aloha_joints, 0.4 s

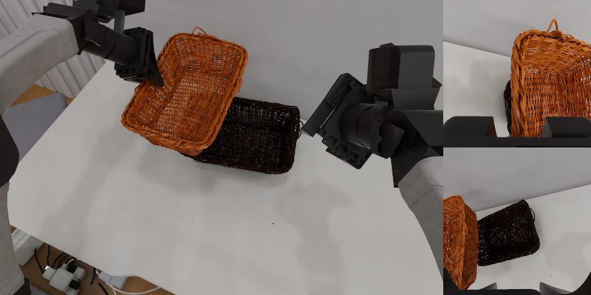R joints 23 109 107 -46 -3 36, 435 -76 327, 58 31 -75, -6 -90 -42, 56. L joints 7 124 109 -42 24 -10, 514 287 232, 56 -35 -76, 2 -90 43, 13. Camera 91 -44 802, 48 20 -85, 38 -93 0
[0.122, 2.160, 1.911, -0.730, 0.421, -0.169, 0.18, 0.405, 1.909, 1.874, -0.810, -0.055, 0.631, 0.75]

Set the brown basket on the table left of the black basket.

[0.251, 2.203, 2.004, -0.801, 0.474, -0.079, 0.00, 0.404, 1.902, 1.870, -0.822, -0.063, 0.624, 0.75]
